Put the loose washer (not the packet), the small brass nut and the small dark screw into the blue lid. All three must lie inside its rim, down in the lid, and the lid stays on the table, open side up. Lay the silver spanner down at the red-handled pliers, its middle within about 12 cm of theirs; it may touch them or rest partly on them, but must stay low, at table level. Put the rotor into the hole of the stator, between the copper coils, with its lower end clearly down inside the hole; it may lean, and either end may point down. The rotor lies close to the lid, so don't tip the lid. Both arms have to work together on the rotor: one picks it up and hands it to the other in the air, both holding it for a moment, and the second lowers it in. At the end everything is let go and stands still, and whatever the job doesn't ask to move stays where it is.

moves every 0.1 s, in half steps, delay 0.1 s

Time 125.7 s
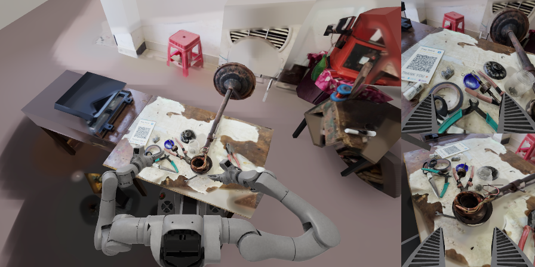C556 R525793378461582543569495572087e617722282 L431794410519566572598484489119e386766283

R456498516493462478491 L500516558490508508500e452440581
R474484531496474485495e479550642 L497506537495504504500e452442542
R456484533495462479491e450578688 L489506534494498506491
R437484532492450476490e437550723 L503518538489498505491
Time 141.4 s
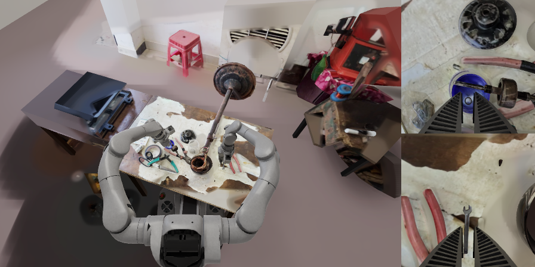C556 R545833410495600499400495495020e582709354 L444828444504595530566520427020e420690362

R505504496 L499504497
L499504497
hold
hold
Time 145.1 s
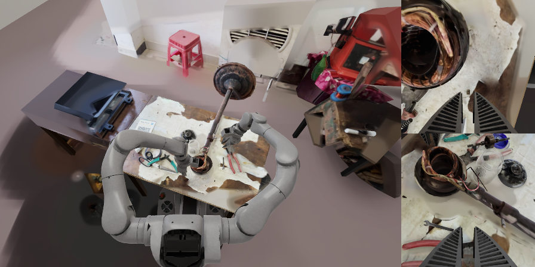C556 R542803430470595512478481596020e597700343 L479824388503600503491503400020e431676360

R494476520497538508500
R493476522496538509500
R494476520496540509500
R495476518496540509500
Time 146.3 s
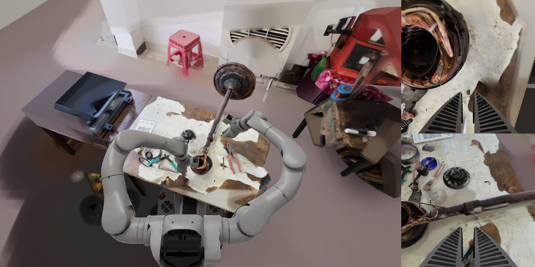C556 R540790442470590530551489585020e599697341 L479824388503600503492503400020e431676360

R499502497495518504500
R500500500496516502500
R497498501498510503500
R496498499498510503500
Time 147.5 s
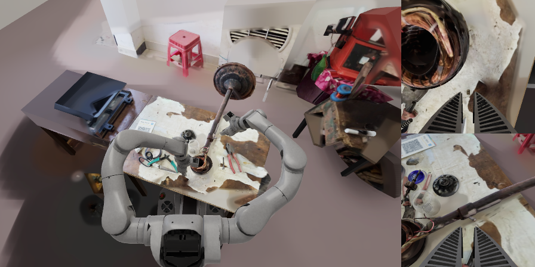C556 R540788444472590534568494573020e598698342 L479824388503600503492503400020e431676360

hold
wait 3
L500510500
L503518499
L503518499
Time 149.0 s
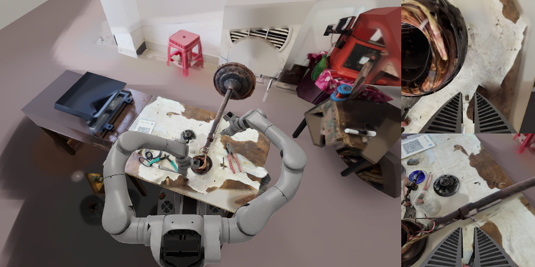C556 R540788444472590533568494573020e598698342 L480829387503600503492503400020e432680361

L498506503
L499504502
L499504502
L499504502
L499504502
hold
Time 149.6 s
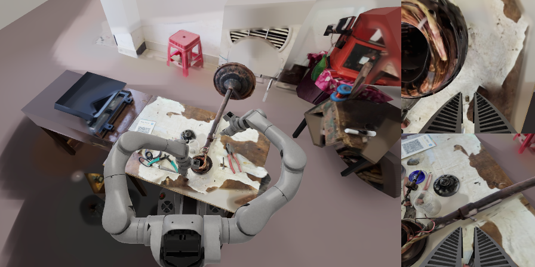C556 R540788444472590533568494573020e598698342 L480830387503600503492503400020e433681361

hold
hold
hold
hold
L500502500
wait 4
L500502500500498500495
L500502500500498500495
L499500502500500500495
L499500502500500500495
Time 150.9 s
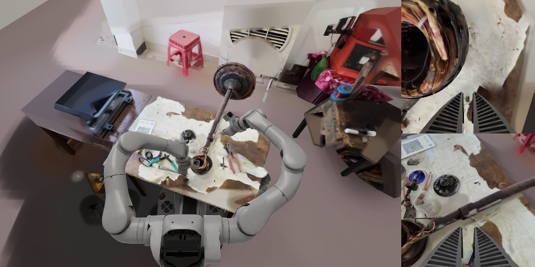C556 R540788444472590533568494573020e598698342 L480831387503600503492503400016e433681361

L499500502500500500495
L499498497500500500495
L499498497500500500495
L499500497499500502495
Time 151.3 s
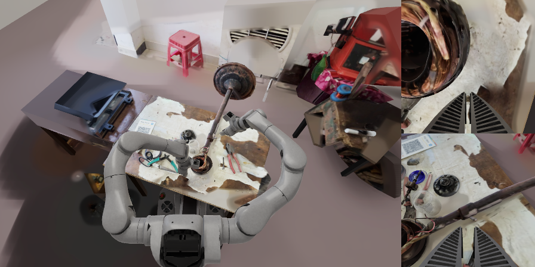C556 R540788444472590533568494573020e598698342 L480831388503600503492503400006e433681361

L499500497497500501495
L498498499498500499495
L500500500500500500495
L500488500500500500508
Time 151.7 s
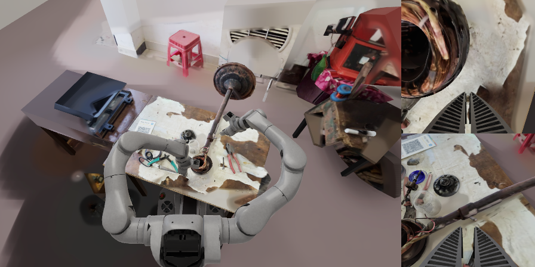C556 R540788444472590533568494573020e598698342 L480831387503600502492503400006e432681361

L500476500
L498456499
L498444499
L499462502
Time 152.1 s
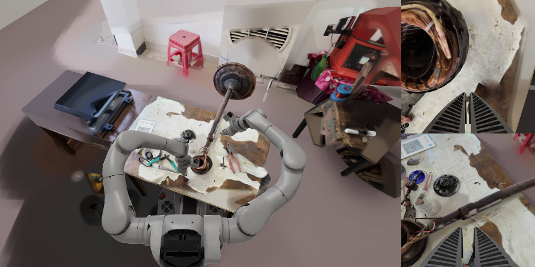C556 R540788444472590533568494573020e598698342 L479825387502600503492503400006e432678360

L500486500
L501496496
L502498497
hold
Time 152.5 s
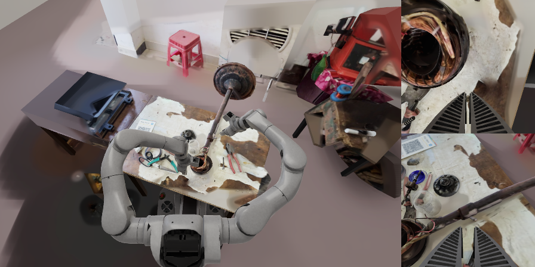C556 R540788444472590533568494573020e598698342 L479822388503600503492503400006e430675359

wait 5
L487486515504494498500
L477472530505488496500
L465470549507486493500
L458474556508484491500
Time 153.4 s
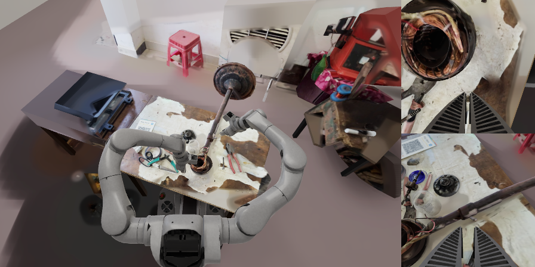C556 R540788444472590533568494573020e598698342 L476819391504600504497505400006e426673358

L456478557508484491500
L459480561509484494500
L456484565509484494500
L454486568510484492500e445512489
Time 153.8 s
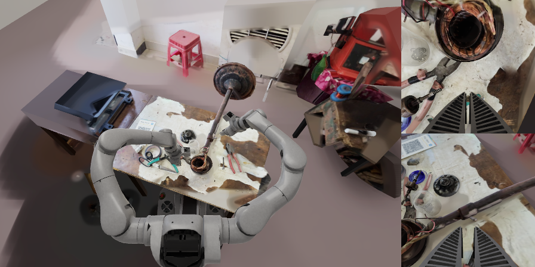C556 R540788444472590533568494573020e598698342 L468815401509599510509509401006e417671356

L471492543506490494500e458512494
L469498535503488495500
L462498549504486493500
L455496564508484491500
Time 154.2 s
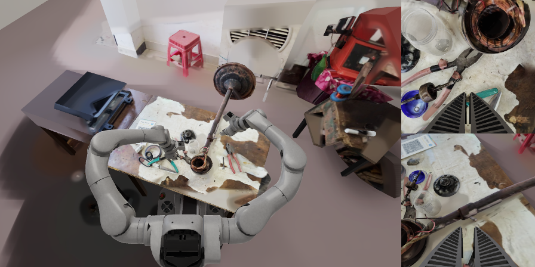C556 R540788444472590533568494573020e598698342 L461812412512598516519514403006e409673355

L472500539506490494500
L473504540505490496500
L466506554506486494500
L456508565507482493500e471530497
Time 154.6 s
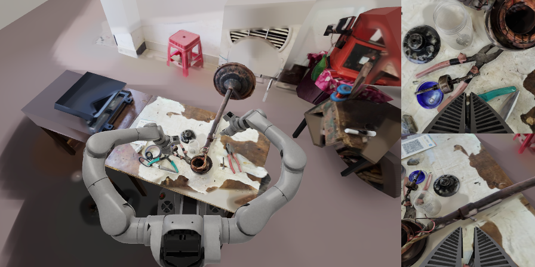C556 R540788444472590533568494573020e598698342 L455812420514597520527516405006e405675354

L472508539505490496500e478522497
L472518534503490495500
L466522550504486493500
L462524564508482491500
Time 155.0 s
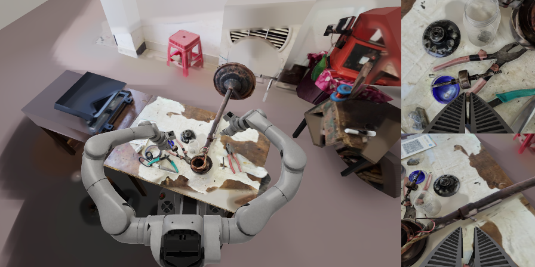C556 R540788444472590533568494573020e598698342 L449814430516595526536518409006e402679354

L479514539506490494500
L486524532504494498500
L489530538502494497500
L489534538
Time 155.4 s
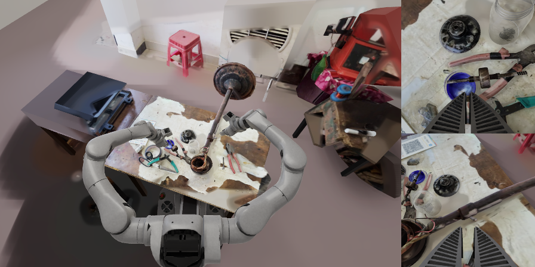C556 R540788444472590533568494573020e598698342 L444817438517594530544520412006e402684355

L493526524501498498500
L498524518e504526508
L500524514
L499524509
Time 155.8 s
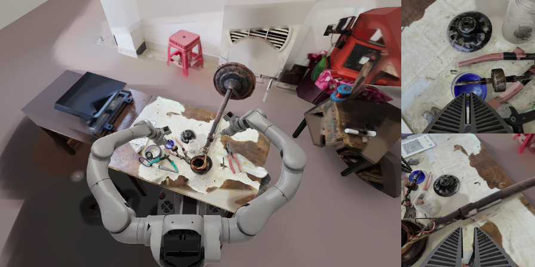C556 R540788444472590533568494573020e598698342 L443822444518593531546520413006e404689357

L503520507
L504516508
L504514505
L504514505
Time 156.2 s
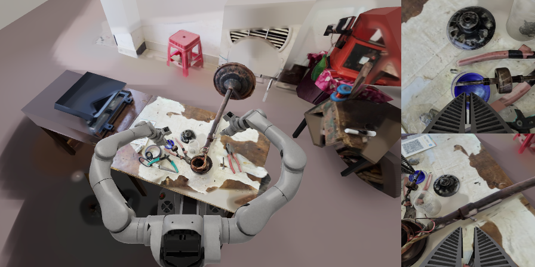C556 R540788444472590533568494573021e598698342 L443826445518593531546520413006e406693358

L504512505
L504514505
L504510505
L503506502502502501516
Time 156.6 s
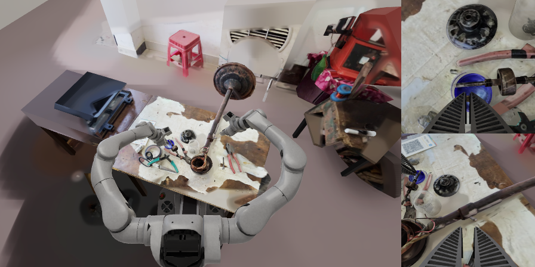C556 R540788444472590533568494573020e598698342 L443827446518593531546520413006e407694359

L504502501502502501516
L504502501502500501510
hold
hold
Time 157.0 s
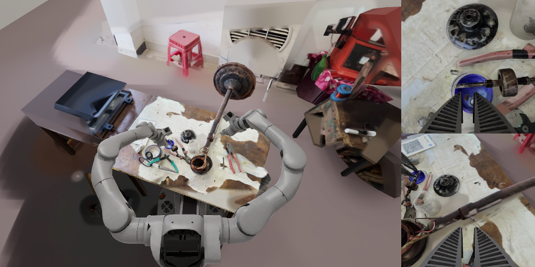C556 R540788444472590533568494573021e598698342 L443828446517593532546521414020e407694359

hold
hold
hold
hold
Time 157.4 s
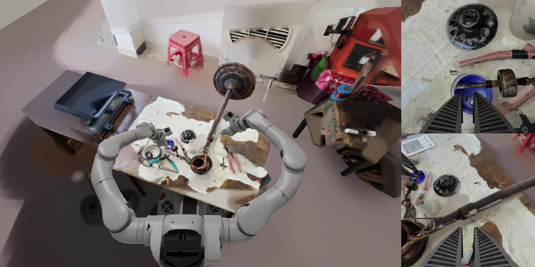C556 R540788444472590533568494573021e598698342 L444828446517593532546521413020e407694359

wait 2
L500486493500510500500
L497470486501518503500
L499454480501528506500
L506444473501534506500
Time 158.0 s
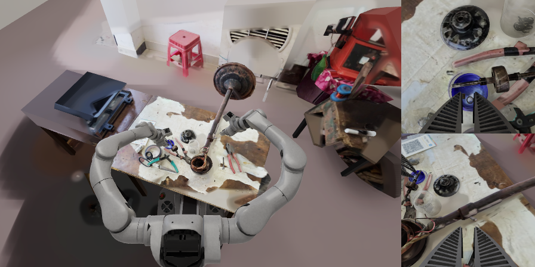C556 R540788444472590533568494573021e598698342 L444825444518594530537521410020e406691358

L516442465501538506500
L521444461501538506500
L529446454501540506500
L534450450503540507500
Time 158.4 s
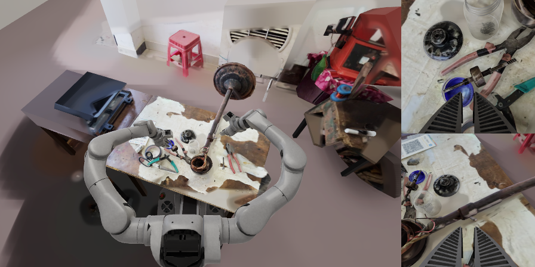C556 R540788444472590533568494573021e598698342 L447815436521595524511523403020e403683355

L539456449503540507500e485468483
L540460448500538507500e490474486
L540470448498538506500
L540474452501540506500
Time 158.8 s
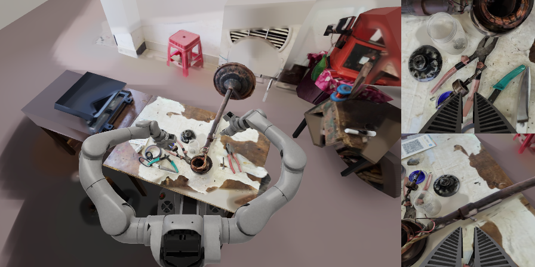C556 R540788444472590533568494573021e598698342 L455808427522596519483523404020e401676352

L542478451503540507500
L544478450500540507500
L545480448499540509500
L545484448502540508500
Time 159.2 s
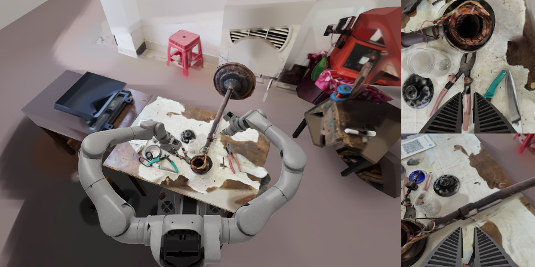C556 R540788444472590533568494573021e598698342 L465803417523596513457522413020e404672352

L547488448502540508500
L547490448499540509500
L551490450499540509500e528494509
L554492449502542508500e528498509
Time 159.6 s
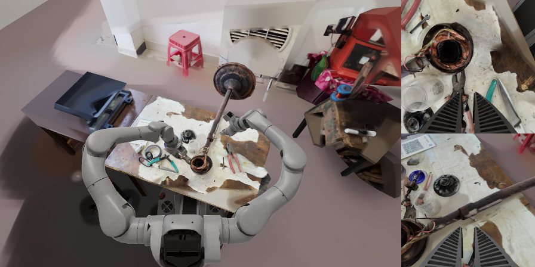C556 R540788444472590533568494573021e598698342 L475801408520598508434520428020e410668353

L551502445500540507500
L550504447500540507500
L552506451499540509500
L554508452499540509500
